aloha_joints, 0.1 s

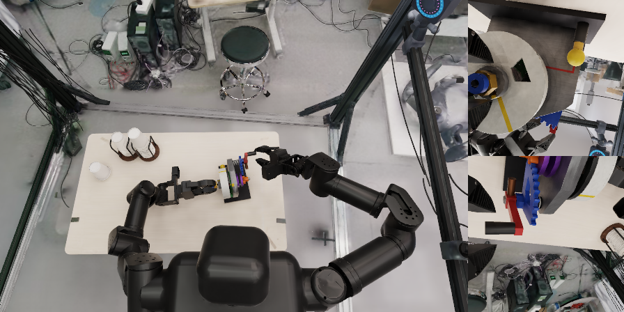R joints 100 -116 -82 -118 -14 16 22, 496 -104 199, 46 60 -66, 75 13 65, 36. L joints -23 30 -21 -59 84 79 -44, 393 91 87, 16 -99 1, 18 4 98, 41. Camera 48 -5 1288, 38 0 -93, 0 -100 -1
[-0.405, 0.526, -0.359, -1.028, 1.467, 1.372, -0.764, 0.44, 1.741, -2.025, -1.439, -2.055, -0.239, 0.287, 0.379, 0.38]

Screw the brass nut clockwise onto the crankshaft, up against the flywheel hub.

[-0.429, 0.505, -0.333, -0.952, 1.515, 1.435, -0.699, 0.00, 1.741, -2.025, -1.439, -2.055, -0.239, 0.287, 0.379, 0.39]
